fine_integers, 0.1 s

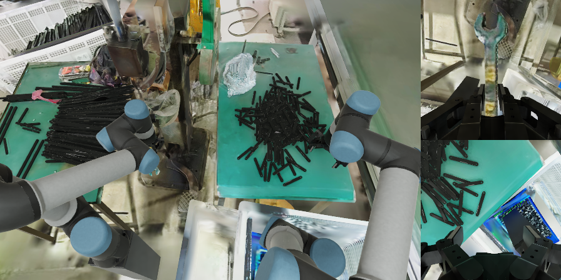R 318 -386 313, -3 -1 -100, -66 -75 2, 85. L 377 277 149, -1 1 -100, 28 -96 -1, 19. Camera -148 -15 1101, 54 4 -84, 9 -100 1
31786,-38631,31348,29209,-11106,-380,8491,37692,27679,14891,-31035,-4442,82,1856

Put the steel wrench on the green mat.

31784,-38629,31342,29210,-11106,-382,8489,34688,39109,15391,-30640,-6697,-10,0
